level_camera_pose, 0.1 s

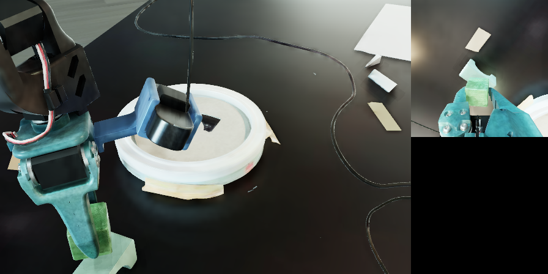R -89 244 211, 15 98 -11, -23 14 96, 30. Camera 306, 0 60 80, 100 1 0
R478561303515598489477514596030

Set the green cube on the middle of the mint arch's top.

R478562302517598488477515596000
